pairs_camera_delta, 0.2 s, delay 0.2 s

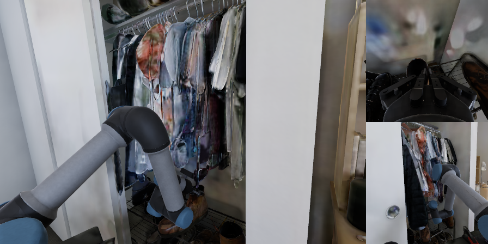R 91 386 963, 67 48 58, 60 11 -79, 7. Camera 496, -6 -98 -18

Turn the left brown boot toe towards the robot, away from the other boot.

position x=-5 y=+0 z=+21 rotation rx=-0.6 ry=-7.0 rz=-1.2 grip=-7
